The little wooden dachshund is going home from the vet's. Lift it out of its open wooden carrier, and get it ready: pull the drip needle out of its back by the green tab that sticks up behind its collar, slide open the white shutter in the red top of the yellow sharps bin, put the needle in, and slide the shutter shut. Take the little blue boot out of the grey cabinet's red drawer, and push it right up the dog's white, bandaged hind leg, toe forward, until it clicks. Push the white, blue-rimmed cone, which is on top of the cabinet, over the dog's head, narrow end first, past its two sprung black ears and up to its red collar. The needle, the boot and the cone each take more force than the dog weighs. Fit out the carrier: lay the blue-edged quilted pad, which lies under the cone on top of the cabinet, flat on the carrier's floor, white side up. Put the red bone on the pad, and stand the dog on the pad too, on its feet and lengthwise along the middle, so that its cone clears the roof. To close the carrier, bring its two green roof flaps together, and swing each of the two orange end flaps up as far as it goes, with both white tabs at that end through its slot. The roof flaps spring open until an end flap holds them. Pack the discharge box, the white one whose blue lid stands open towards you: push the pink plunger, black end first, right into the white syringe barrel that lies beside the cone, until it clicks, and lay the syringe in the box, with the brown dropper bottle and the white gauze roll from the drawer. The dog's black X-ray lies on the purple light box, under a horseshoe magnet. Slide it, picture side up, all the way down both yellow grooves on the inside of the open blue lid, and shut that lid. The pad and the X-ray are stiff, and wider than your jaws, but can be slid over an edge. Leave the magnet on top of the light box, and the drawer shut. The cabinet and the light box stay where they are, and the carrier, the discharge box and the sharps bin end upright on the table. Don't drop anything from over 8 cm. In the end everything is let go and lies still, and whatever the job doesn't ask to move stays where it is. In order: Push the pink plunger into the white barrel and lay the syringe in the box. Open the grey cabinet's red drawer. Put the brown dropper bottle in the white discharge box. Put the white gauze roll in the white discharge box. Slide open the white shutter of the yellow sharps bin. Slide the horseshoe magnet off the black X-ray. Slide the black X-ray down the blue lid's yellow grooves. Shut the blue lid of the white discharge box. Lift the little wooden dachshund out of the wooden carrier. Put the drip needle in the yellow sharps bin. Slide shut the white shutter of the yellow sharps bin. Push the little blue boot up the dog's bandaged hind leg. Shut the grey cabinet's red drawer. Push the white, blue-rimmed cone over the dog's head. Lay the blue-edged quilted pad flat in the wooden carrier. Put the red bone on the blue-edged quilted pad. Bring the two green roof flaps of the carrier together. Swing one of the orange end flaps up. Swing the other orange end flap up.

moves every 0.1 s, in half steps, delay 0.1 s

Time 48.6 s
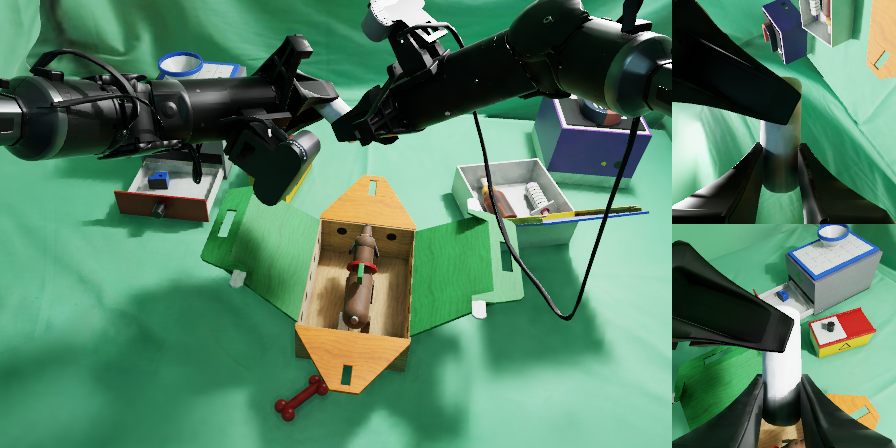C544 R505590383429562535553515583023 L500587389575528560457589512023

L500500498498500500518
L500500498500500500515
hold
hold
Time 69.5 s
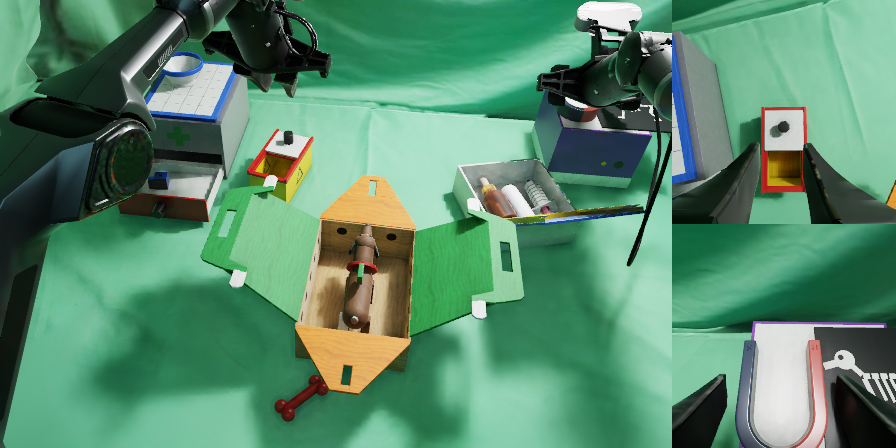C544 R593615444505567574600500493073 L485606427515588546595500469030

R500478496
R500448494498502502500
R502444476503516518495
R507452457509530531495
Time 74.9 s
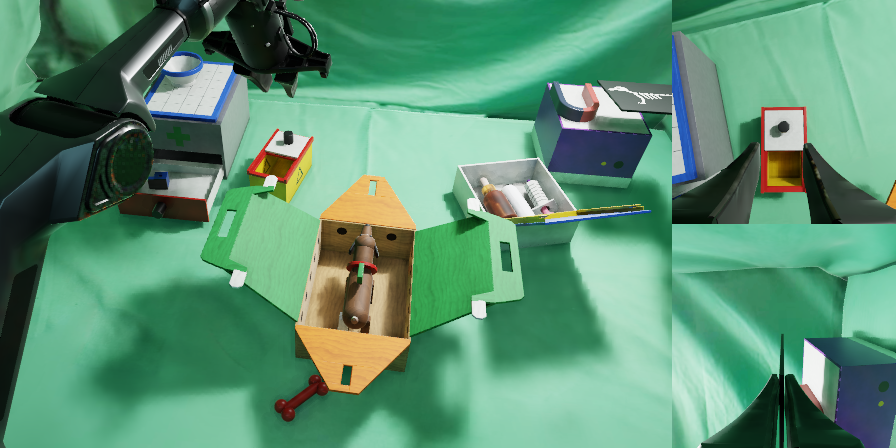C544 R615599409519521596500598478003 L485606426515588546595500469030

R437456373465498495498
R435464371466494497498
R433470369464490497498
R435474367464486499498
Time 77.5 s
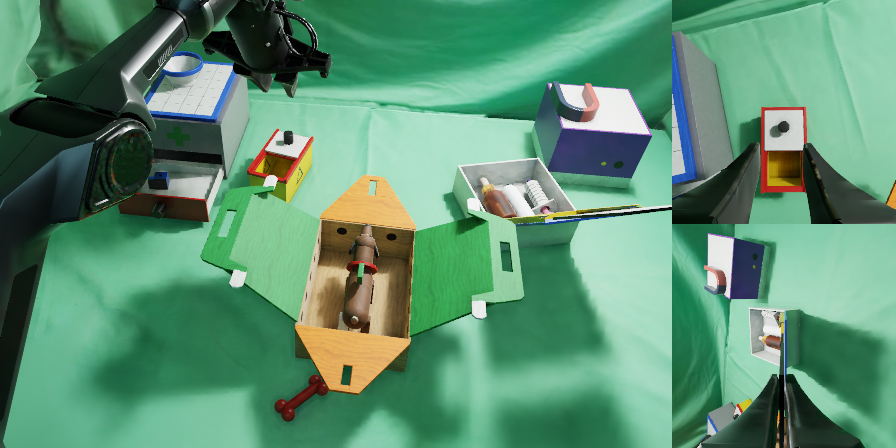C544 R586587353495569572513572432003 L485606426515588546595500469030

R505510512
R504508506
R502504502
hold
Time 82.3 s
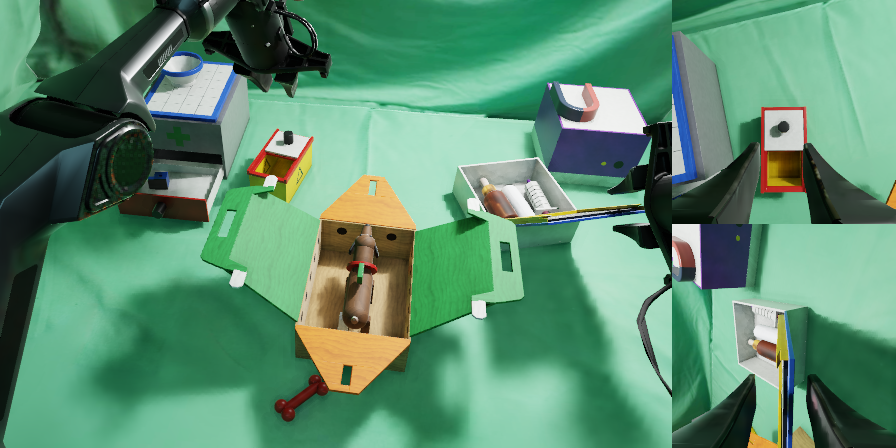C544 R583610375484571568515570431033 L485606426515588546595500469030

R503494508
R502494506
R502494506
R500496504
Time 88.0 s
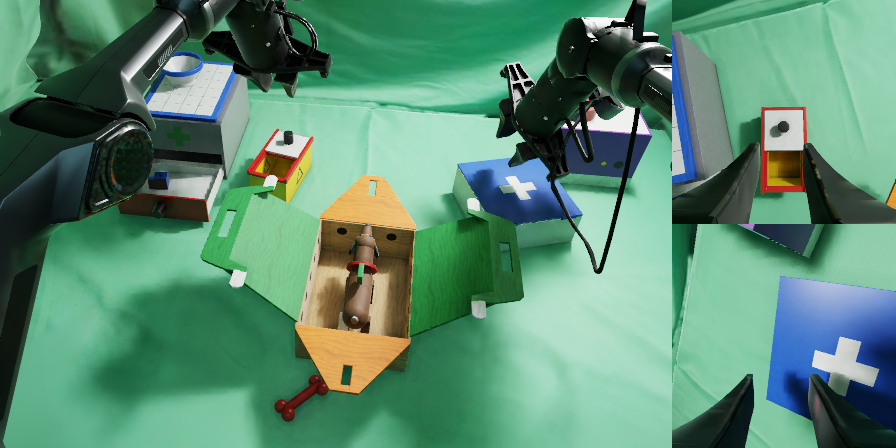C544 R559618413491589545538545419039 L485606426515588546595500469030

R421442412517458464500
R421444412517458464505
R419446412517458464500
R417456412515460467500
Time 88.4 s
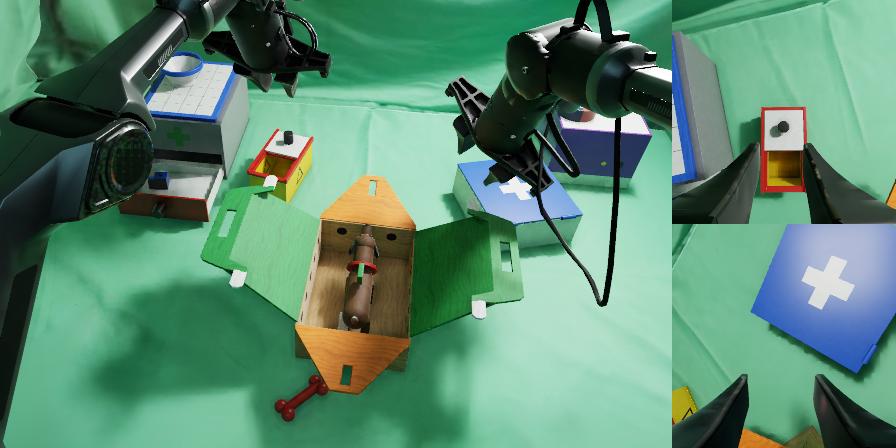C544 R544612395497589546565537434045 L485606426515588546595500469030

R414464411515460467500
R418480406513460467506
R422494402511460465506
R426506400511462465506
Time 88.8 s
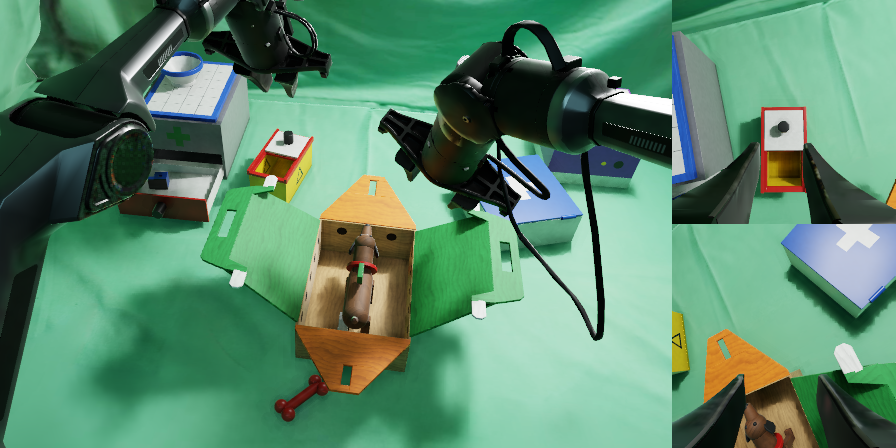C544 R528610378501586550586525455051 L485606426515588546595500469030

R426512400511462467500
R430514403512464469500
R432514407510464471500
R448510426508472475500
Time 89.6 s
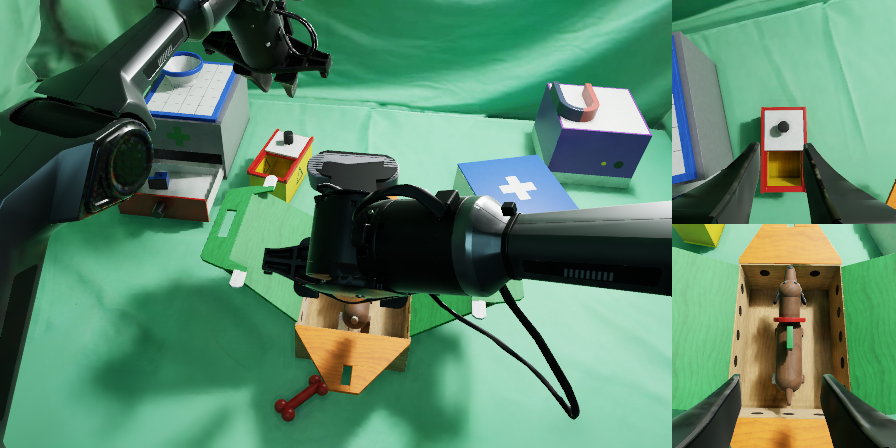C544 R507616351504582556599502490053 L485606426515588546595500469030

R509494511
R511494511
R509494511
R507494509
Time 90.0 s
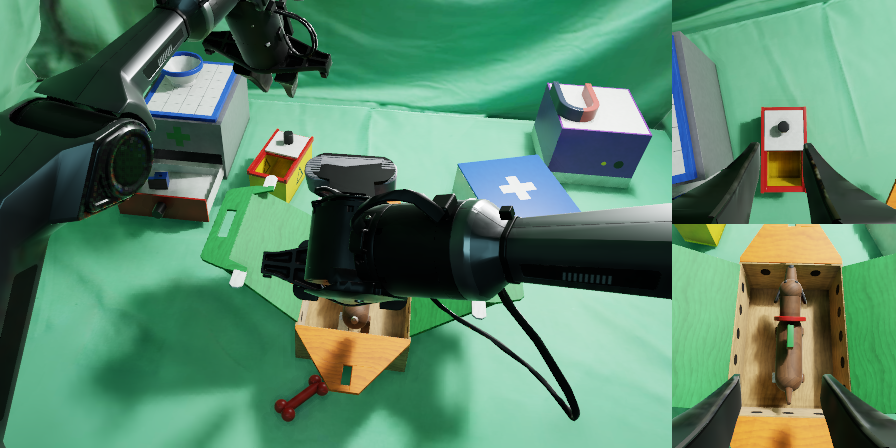C544 R507616352505582557599501490053 L485606426515588546595500469030

R507496507
R504496506
R502496504
R500498500
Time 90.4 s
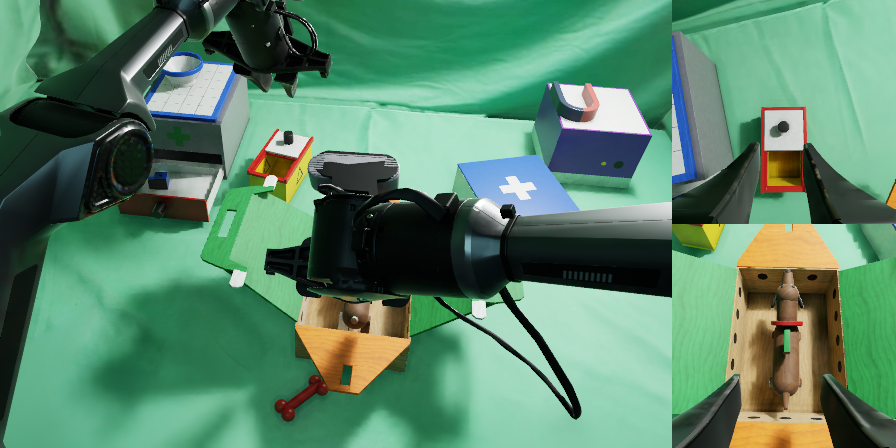C544 R508616353505582558599501489053 L485606426515588546595500469030

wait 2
R503520508
R507542513
R506562520
R498576520
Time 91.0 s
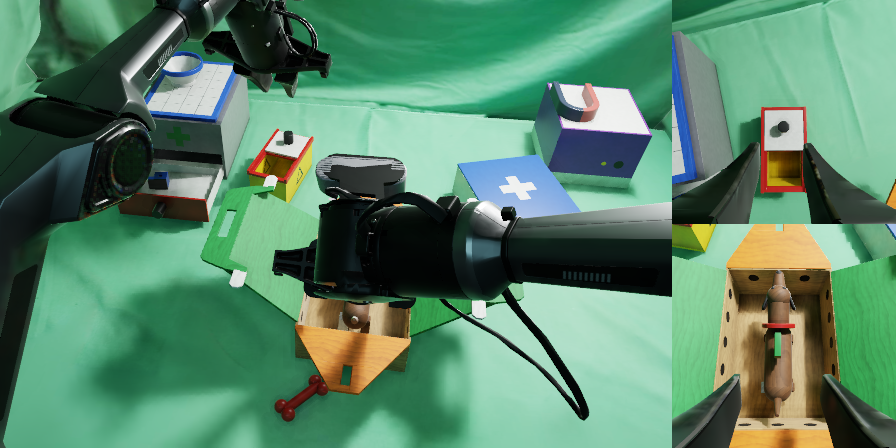C544 R511620354507581558599500487053 L485606426515588546595500469030

R491574519
R491570517
R491558513
R493550511
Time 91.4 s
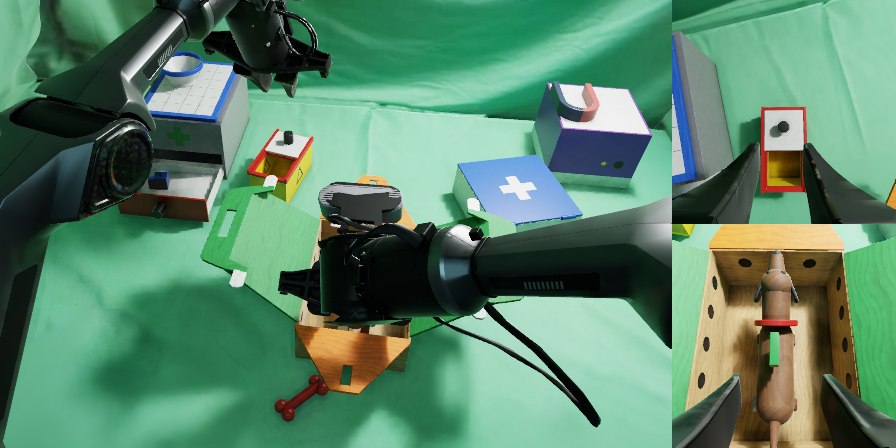C544 R510630357506581558599501488053 L485606426515588546595500469030

R492534505
R494522502
R494512498
R494510498
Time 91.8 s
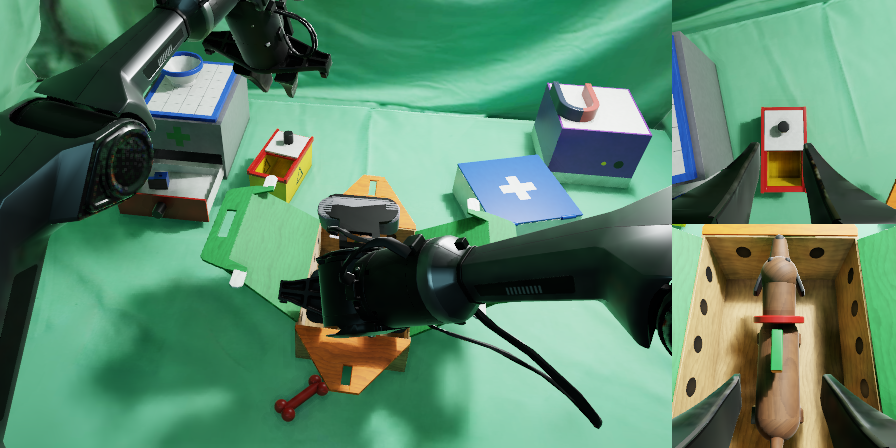C544 R510633358506581558599501488053 L485606426515588546595500469030

R494510498
R496510498
R496508498
R498506498
R500504498
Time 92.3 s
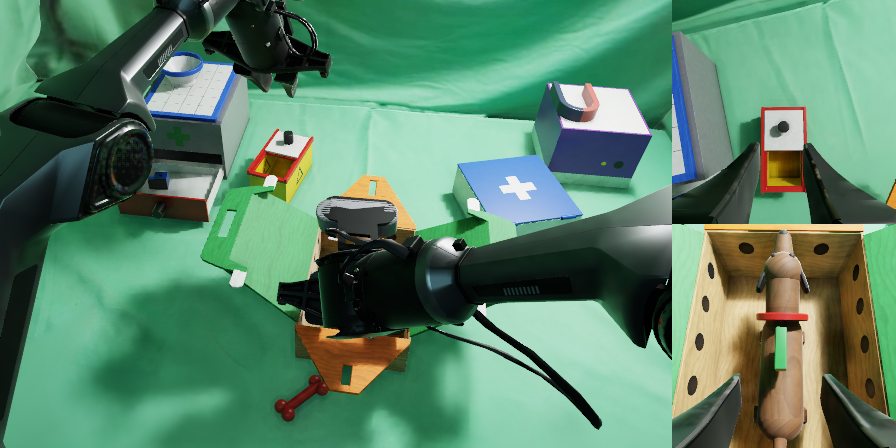C544 R510634358505581558599502489053 L485606426515588546595500469030

hold
hold
hold
hold
R500500500500502500460
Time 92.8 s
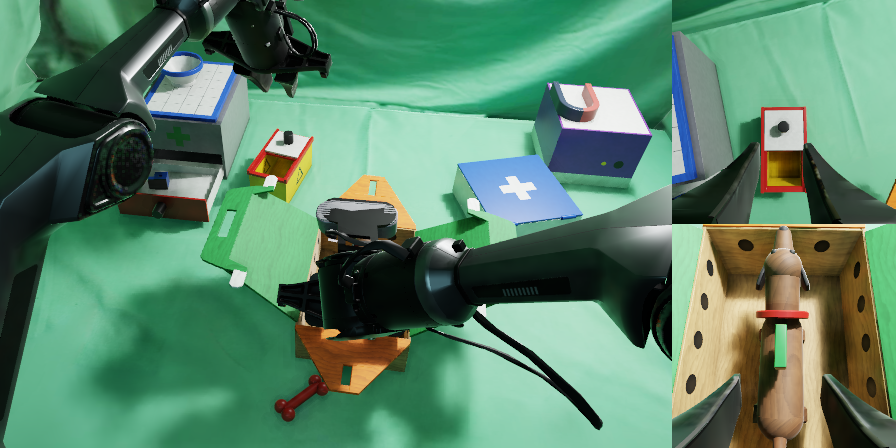C544 R510634358505582558599502489053 L485606426515588546595500469030

R500500500500502500460
R500500500500500500460
R500498500500500500471
R498498500500500500471
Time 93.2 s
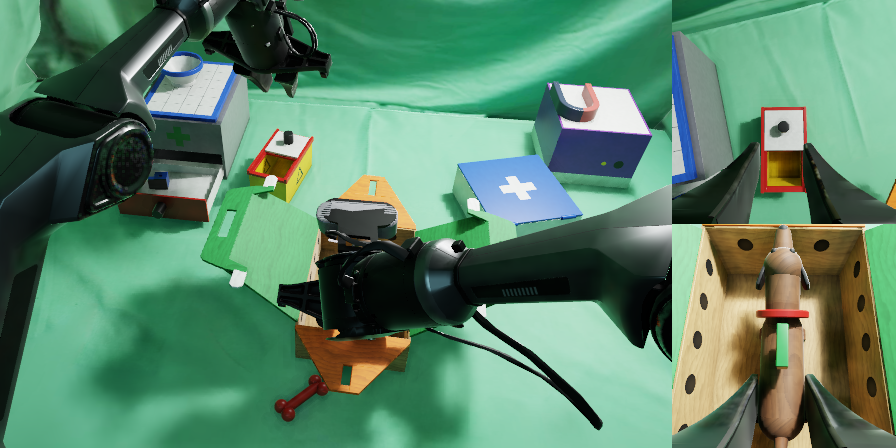C544 R510634358505582558599502489030 L485606426515588546595500469030

R500500500500500500471
R500466500
R500434500
R508400503502492498490 L516490477497494486500
R515378507502486500490 L532478451492488473500
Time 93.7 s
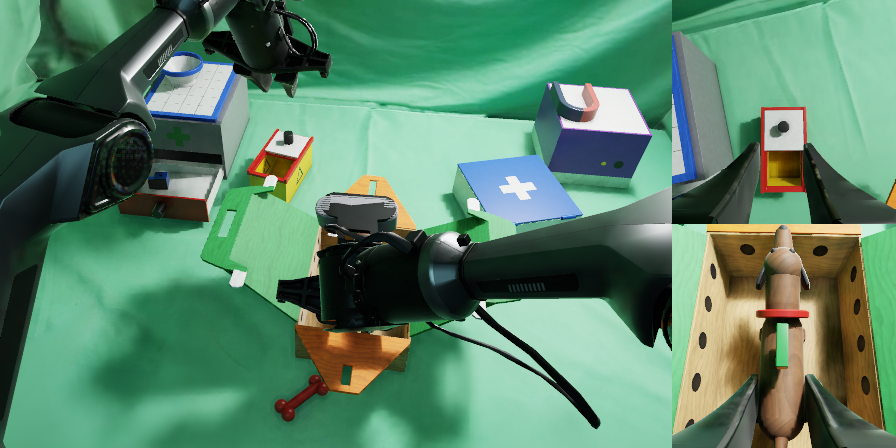C544 R510628358505582557600501490030 L485606426515588545595499469030

R535394515506462498490 L556464423482480455500
R552418520510444495490 L573452406476474446500
R564444525517430493490 L580448395469472440500
R558456525526424494490 L579448391467472440500
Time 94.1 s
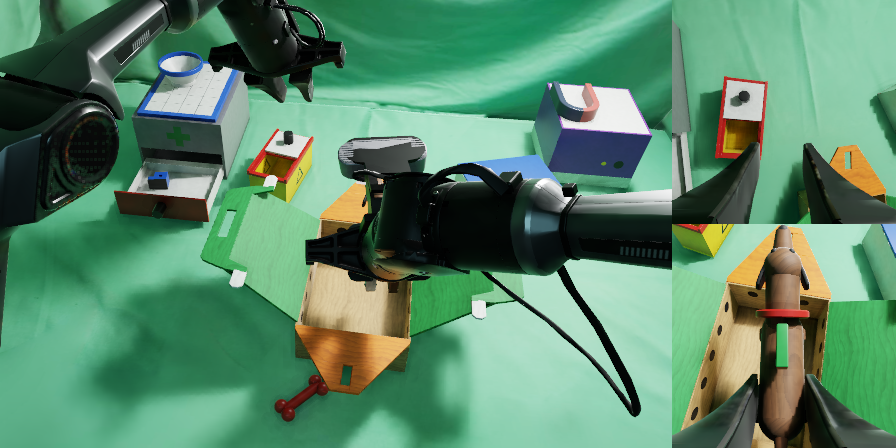C544 R519615361494580559599497514030 L494599411532587537595472483030

R556456526536426493490 L577450391463470441500
R554452528543430490490 L576450394461470443500
R556448528551434486490 L575450392457472445500
R557444530557438483490 L573450392455472445500
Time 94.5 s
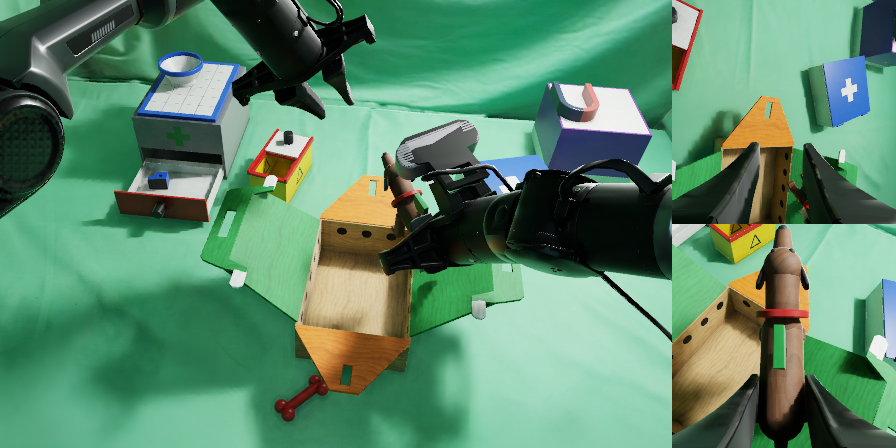C544 R531610365474570566586486548030 L506591393553581527582444507030

R554444528561446479490 L580454393452476448500
R552444526564452477490 L586458397450478450500
R554442528570458472490 L595466412450482458500
R559438531574464472490 L600474424451486462500
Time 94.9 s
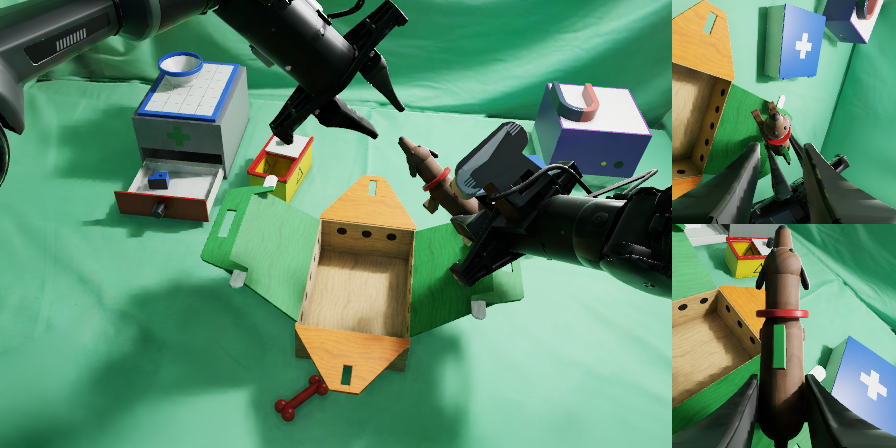C544 R542606369463554576566458562030 L519584376570569514563429533030

R550442526566474475490 L590488447462490471500
R540446521558478477490 L579504465468492479500
R521462512539486487490 L563522485481496489500
R509474507522492496490 L552530498490496495500
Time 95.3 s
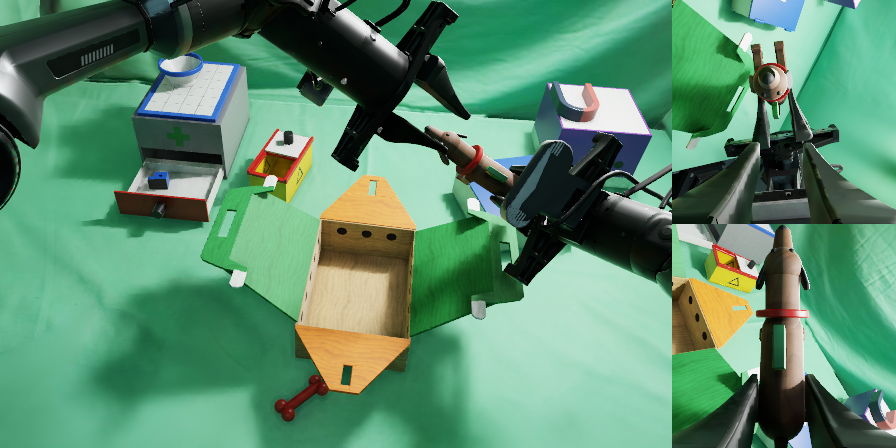C544 R550600373458535584550432554030 L532582368579561506552429548030

R498482502510496501490 L541526505
R496486500506498504490 L533518507
R496488500504498504490 L521510506
R496488500504498504490 L514504505
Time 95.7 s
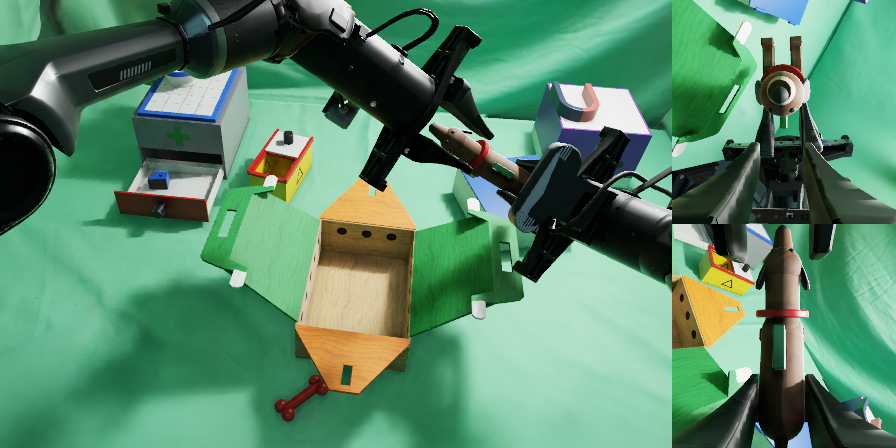C544 R550599373457534584549431553030 L537586368579562506551430550030

R496488502 L508500505
R498492502 L508500505
R498494502 L506500504
R500496502 L506500504
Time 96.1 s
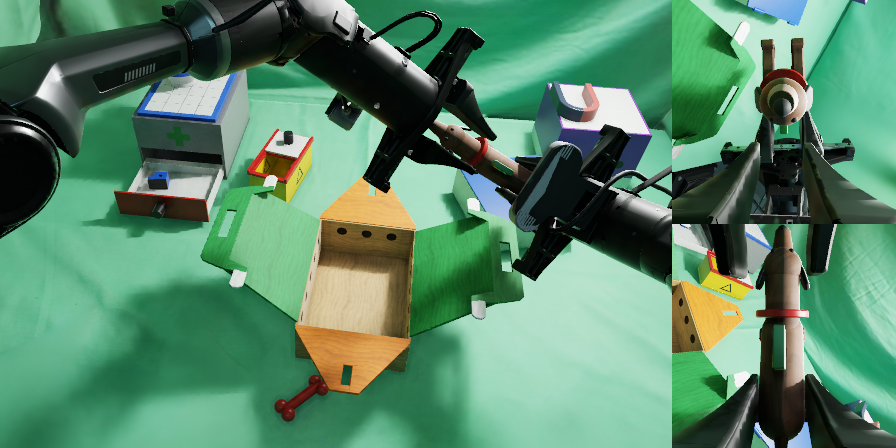C544 R550598373456532584549430552030 L537586368579561506551430550030

R500496502 L506500504
L504500502
hold
hold
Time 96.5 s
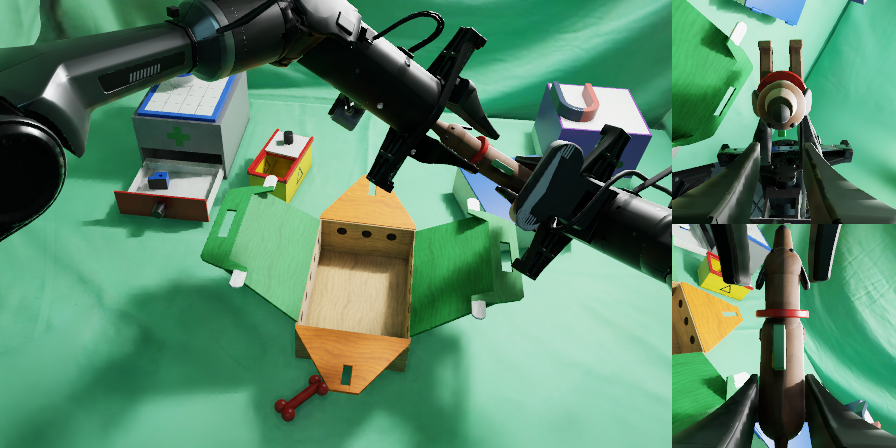C544 R550598373456532584550431552030 L538586369579561506550429550030

hold
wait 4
L512510503500500498500
L525518508498502496500
L533524509
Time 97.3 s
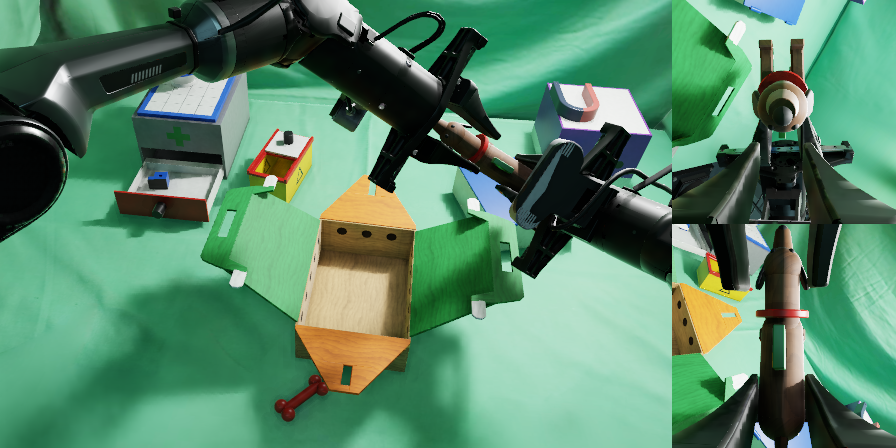C544 R550598374456532584550431552030 L540587369580560506549430551030

L533524507
L531520506
L528518504
L518510503504500498470
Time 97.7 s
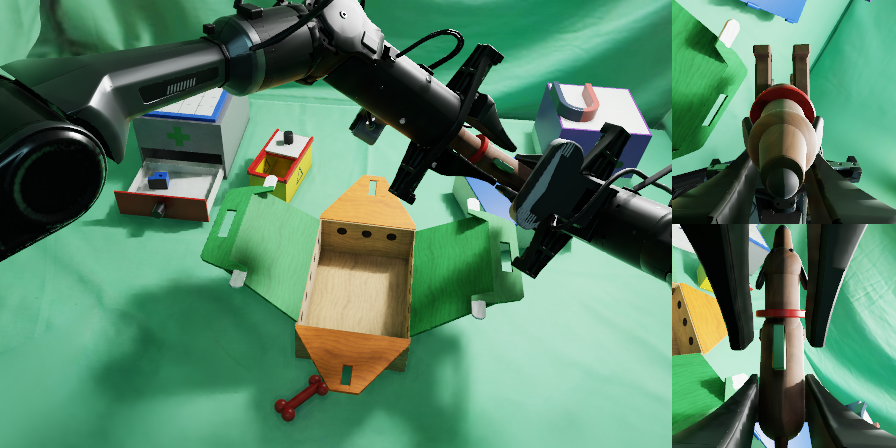C544 R550598374456532584550431552030 L545592370580560505549430551030

L508504501504500498470
L502500502502500498484
hold
hold
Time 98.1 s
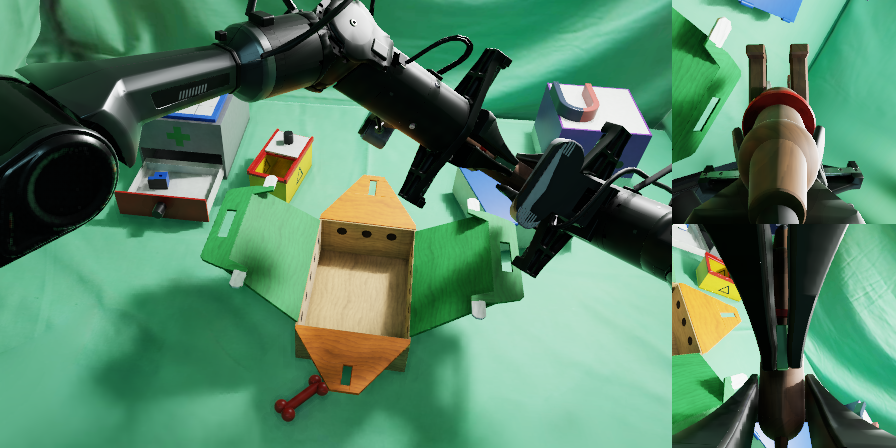C544 R550597374456532584550431552030 L546592370581559505548429551005

hold
L497492484
L494480470
L486474457500500502496
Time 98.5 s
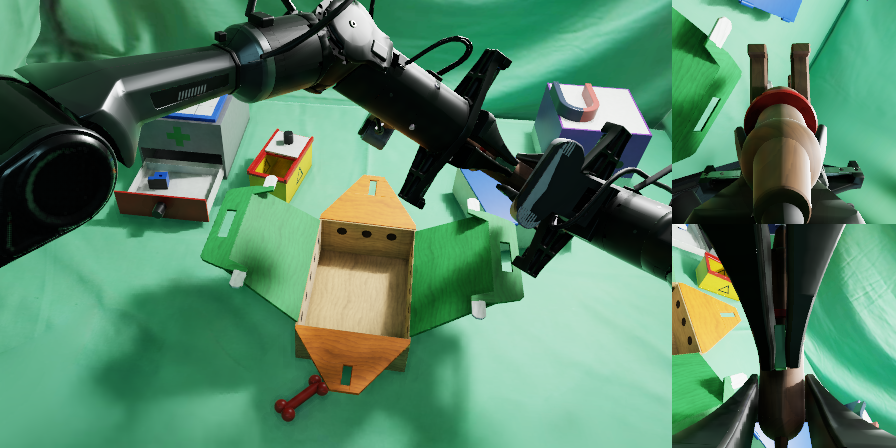C544 R550598374456532584550431552030 L546592369581558506548428551005

L480474445498502504496
L445504460493494513496
L412536479488488519496
L394558527486478525496
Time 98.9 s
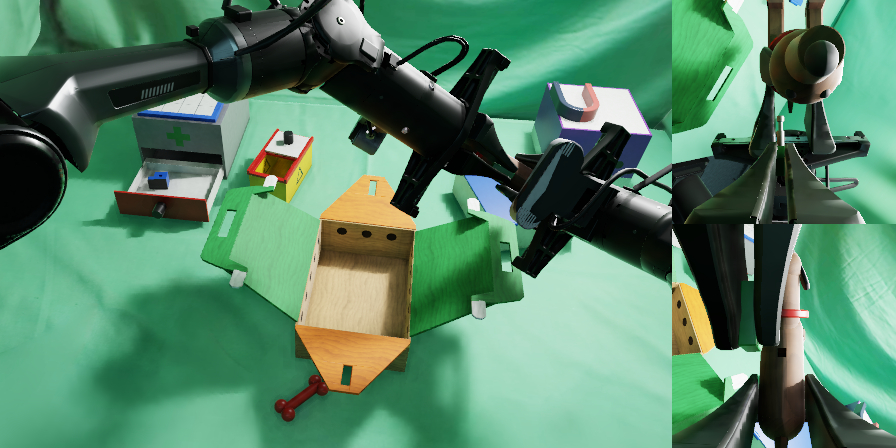C544 R550598374456532584550431552030 L540590361579561505550432554005

L389564567486470527496
L391562595488466527496
L396560601488466525496
L400564604488466525496
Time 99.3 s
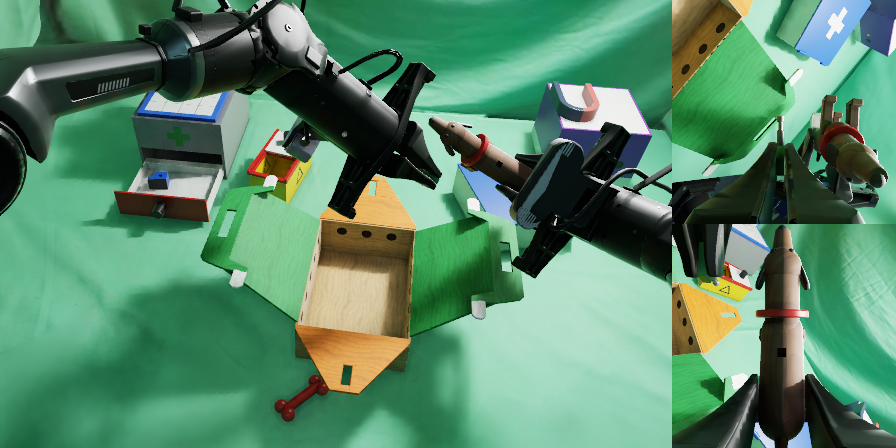C544 R550598374456532584550431552030 L523599374569571514546442567005

L402562608490468525496
L403558610492468523496
L405556610492468523496
L403556610492466521496
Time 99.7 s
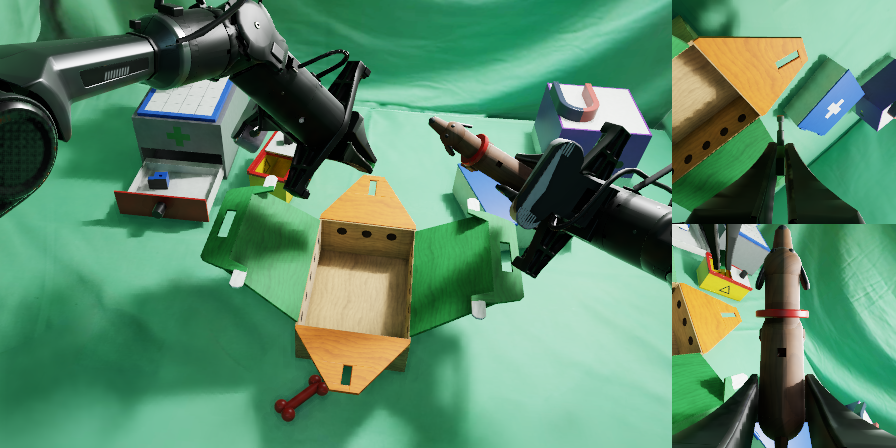C544 R550598374456532584550431552030 L509609393557579523539450577005

L403554610494466521496
L402552606496466520496
L404548604496468520496
L419540585497474518496
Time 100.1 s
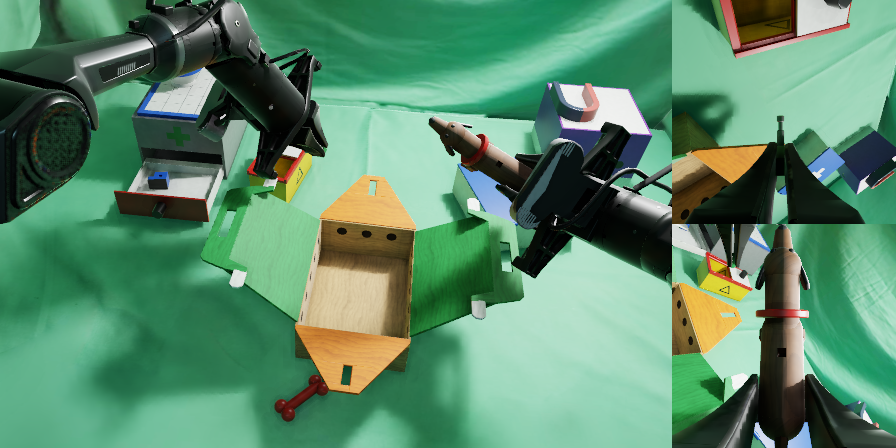C544 R550598374456532584550431552030 L495618411545584531528454584005

L431532568497478514496
L455520536497488510496
L473508516496492506496
L482502503498496504496
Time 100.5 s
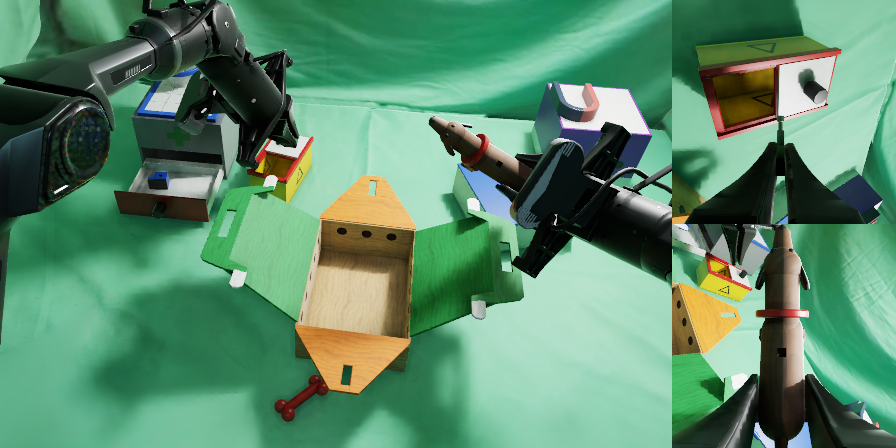C544 R550598374456532584550431552030 L488622419538586534523456587005

L486500501
L486502499
L486500499
L488502499
L492500499
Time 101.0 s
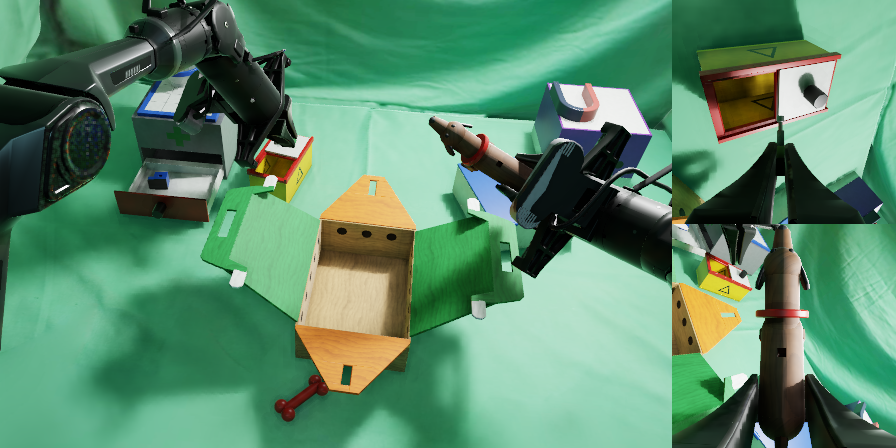C544 R550598374456532584550431552030 L487622420537586534523456587005

L494500498
hold
hold
hold
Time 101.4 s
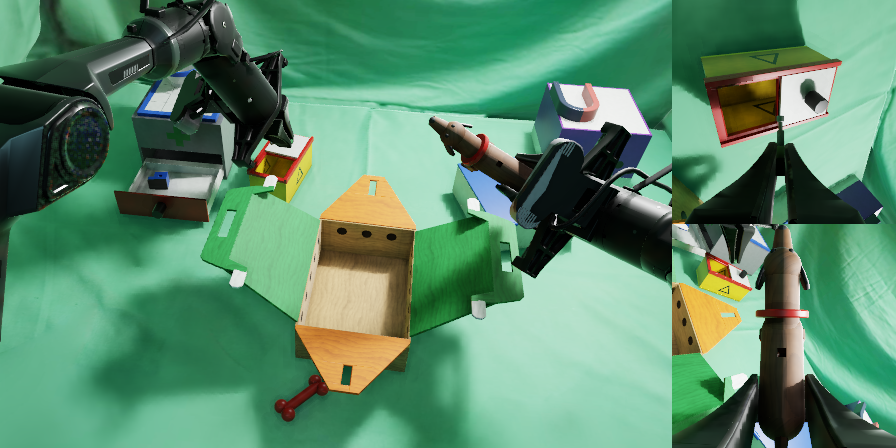C544 R550598374456532584550431552030 L486622420537587534522456587005

hold
hold
L500518500
L496534500
L494544504
